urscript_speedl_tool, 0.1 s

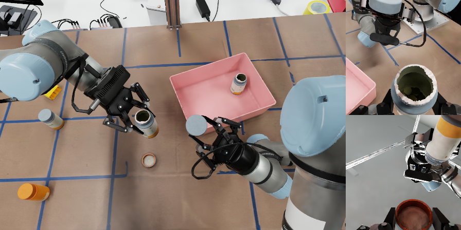R 31 501 192, -74 -57 36, -56 23 -79, 50. L -107 555 227, 62 69 -38, -52 0 -86, 51. Camera 820, -6 91 41, 100 6 0

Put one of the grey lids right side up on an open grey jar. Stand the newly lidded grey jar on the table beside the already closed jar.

speedl(in_tool([0.039, 0.032, 0.118, -0.01, 0.16, 0.24]), a=5) # right
rq_move(228) # right
speedl(in_tool([0.000, 0.000, 0.000, -0.01, -0.04, 0.02]), a=5) # left
rq_move(224) # left
